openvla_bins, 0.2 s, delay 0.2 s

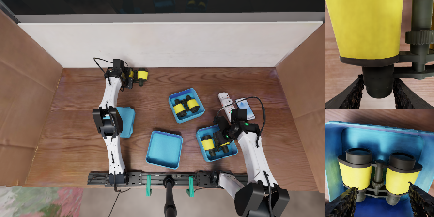R 315 152 786, -5 30 95, 92 -36 16, 62. L -229 -159 952, 5 1 100, 100 9 -5, 34. Camera 898, -1 -38 -93

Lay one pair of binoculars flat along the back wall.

132 128 131 128 134 132 173 128 132 136 124 128 128 0
